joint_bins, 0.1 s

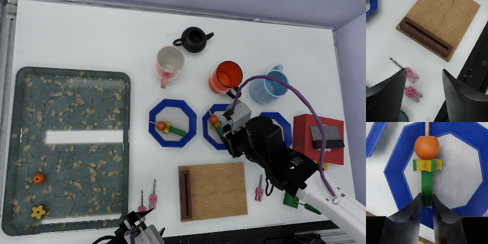R joints 33 105 66 -17 2 3, 357 -76 42, 49 29 -82, 51 -86 0, 13. L joints -18 26 22 -26 39 8, 153 147 136, 44 -81 -38, -82 -54 19, 48. Camera 300 200 708, 15 -21 -97, -2 -98 21

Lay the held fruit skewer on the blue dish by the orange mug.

128 127 128 129 129 128 83 114 131 126 139 118 121 104
